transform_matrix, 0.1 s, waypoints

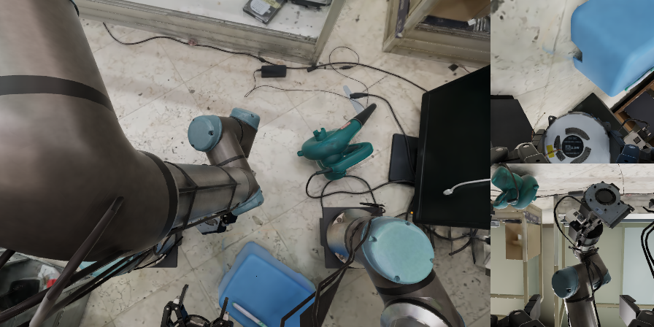R -102 96 336, 96 -28 7, 29 96 0, 87. L 37 105 189, -84 31 -44, -53 -63 58, 73. Camera 75 2 941, 17 2 -99, 0 -100 -2
right matrix: 0.069 0.285 0.956 -0.102 -0.021 0.958 -0.284 0.096 -0.997 0.000 0.072 0.336; gripper: 0.087
left matrix: 0.100 -0.526 -0.845 0.037 -0.717 -0.626 0.306 0.105 -0.690 0.575 -0.440 0.189; gripper: 0.073

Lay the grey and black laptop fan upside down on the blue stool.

right matrix: 0.067 0.282 0.957 -0.102 -0.020 0.959 -0.282 0.096 -0.998 0.000 0.070 0.336; gripper: 0.088
left matrix: 0.083 -0.364 -0.928 -0.033 -0.350 -0.882 0.315 0.096 -0.933 0.299 -0.200 0.261; gripper: 0.050
